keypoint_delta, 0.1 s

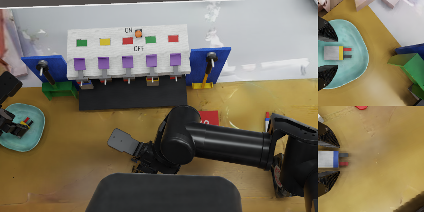R -53 1084 137, -23 97 11, 44 0 90, 45. L -424 1041 241, 9 99 12, 79 0 -62, 45. Camera 1104, 0 96 27, 100 0 0

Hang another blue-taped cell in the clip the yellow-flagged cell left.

R498506501499501495503501504 L500500500504500497497500503
